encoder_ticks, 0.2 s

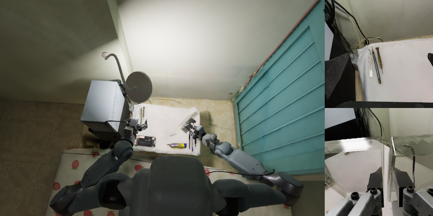R joints -45 22 -35 107 52 14 -7, 416 -103 388, 58 74 -34, 77 -63 -7, 14. L joints 85 -38 -19 -138 -60 33 -40, 425 209 472, 82 -12 -56, -16 -99 -2, 101. Camera 35 45 1596, 38 1 -92, 6 -100 1
1537,2298,1647,3266,2639,2206,1964,14,3011,1612,1829,476,1367,2427,1594,101

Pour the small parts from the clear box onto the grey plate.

1510,2301,1641,3228,2629,2293,1947,0,3011,1612,1829,476,1367,2427,1594,101
